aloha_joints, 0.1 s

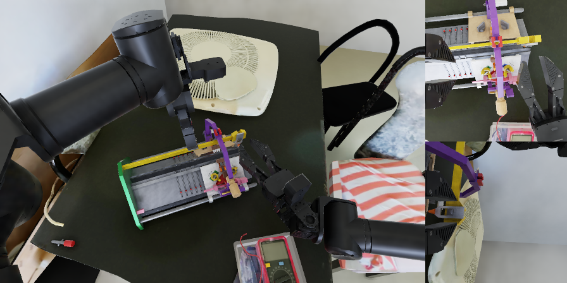R joints -43 -55 85 -117 -44 -18 -47, 516 -74 169, 93 37 -1, 37 -93 4, 33. L joints -116 22 -108 -77 38 57 -84, 502 85 244, -15 -11 -98, -98 -8 16, 25. Camera 142 78 750, 57 -8 -82, -13 -99 0
[-2.024, 0.383, -1.879, -1.341, 0.667, 0.991, -1.465, 0.23, -0.757, -0.959, 1.488, -2.036, -0.760, -0.309, -0.822, 0.31]

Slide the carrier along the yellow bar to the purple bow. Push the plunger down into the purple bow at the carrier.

[-2.051, 0.449, -1.932, -1.427, 0.644, 0.960, -1.503, 0.24, -0.789, -1.037, 1.492, -2.026, -0.805, -0.333, -0.655, 0.32]
